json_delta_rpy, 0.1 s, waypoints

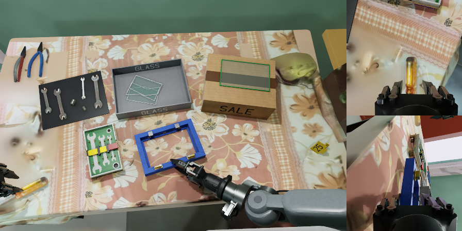R 328 13 37, 51 80 -31, 25 20 95, 44. L 270 499 88, 0 -11 -99, -88 -47 5, 46. Camera 117 26 916, 41 -1 -91, -4 -100 0

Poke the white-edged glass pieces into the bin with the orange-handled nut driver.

{"right": {"position": {"x": 0.1, "y": 0.5, "z": -5.2}, "rotation": {"roll": -10.2, "pitch": 2.3, "yaw": 0.8}, "grip": 0.50}, "left": {"position": {"x": -0.1, "y": 0.0, "z": -0.1}, "rotation": {"roll": -0.2, "pitch": -0.5, "yaw": 0.1}}}
